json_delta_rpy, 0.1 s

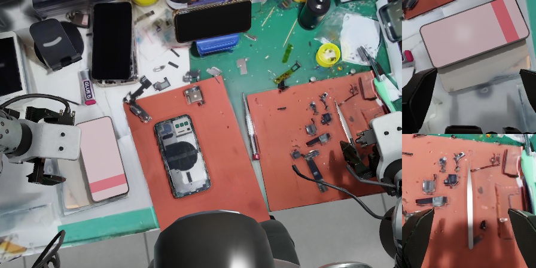R 211 -274 75, 63 13 -77, 18 -98 -1, 67. L 248 227 97, -10 -36 -93, -98 21 3, 81. Camera 110 18 910, 17 -2 -99, -13 -99 0

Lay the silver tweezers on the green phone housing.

{"right": {"position": {"x": 4.1, "y": 0.6, "z": -10.7}, "rotation": {"roll": 0.3, "pitch": 0.4, "yaw": 0.5}, "grip": 0.33}, "left": {"position": {"x": -0.2, "y": 0.0, "z": -0.4}, "grip": 1.00}}
